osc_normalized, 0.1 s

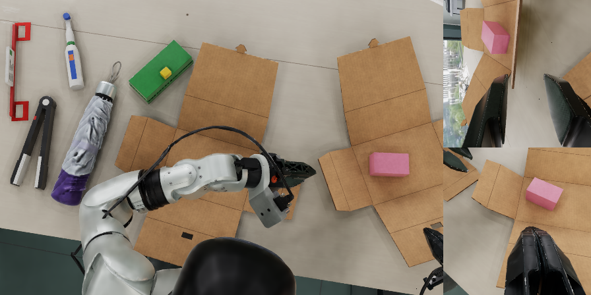R 218 -264 128, 57 58 -58, 71 -70 0, 0. L 258 -62 55, 31 -82 -48, -38 36 -85, 31. Camera 77 26 922, 21 7 -98, 33 -95 0

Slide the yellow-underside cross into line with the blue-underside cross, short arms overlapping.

[0.000, 0.000, 0.000, 0.000, 0.000, 0.000, 1.00, 0.002, -0.017, -0.004, 0.009, -0.012, -0.017, 0.25]
